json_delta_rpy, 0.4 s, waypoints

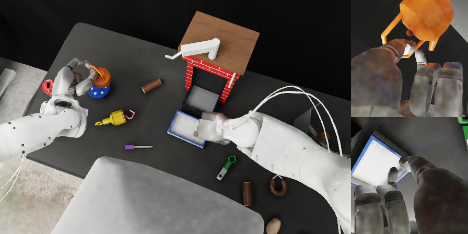R 426 -58 53, 18 -3 -98, -20 -98 -1, 12, tips -42 -88 192, -40 -103 191, -22 -78 96, -3 -81 91, 17 -87 82. L 513 364 163, 79 -36 -49, 40 92 -3, 4, tips -35 96 187, -36 106 188, -17 82 97, 2 84 90, 22 86 82. Camera 197 -12 875, 30 9 -95, 28 -96 0

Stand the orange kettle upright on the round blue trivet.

{"right": {"position": {"x": 0.2, "y": 0.0, "z": 0.0}, "grip": 0.15, "thumb": {"thumb_x": 0.2, "thumb_y": -0.4, "thumb_z": -0.2}, "index": {"index_x": 0.1, "index_y": 0.4, "index_z": -0.2}}, "left": {"position": {"x": -0.9, "y": 41.6, "z": -46.3}, "rotation": {"roll": -0.2, "pitch": 0.6, "yaw": 6.4}, "grip": 0.00, "thumb": {"thumb_x": 0.0, "thumb_y": -0.1, "thumb_z": 0.1}, "index": {"index_x": 0.0, "index_y": 0.1, "index_z": 0.0}}}
